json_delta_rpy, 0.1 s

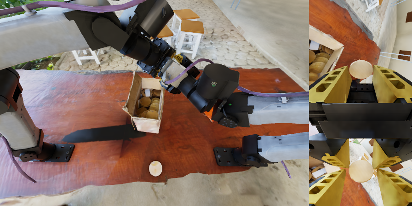R 245 -92 257, 86 51 -3, 36 -57 74, 63. L 258 -73 265, 55 -49 -68, 36 -59 72, 50. Camera -84 -42 515, 56 0 -83, 2 -100 1

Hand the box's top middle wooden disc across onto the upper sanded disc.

{"right": {"position": {"x": -0.2, "y": 0.2, "z": 1.4}}, "left": {"grip": 0.48}}
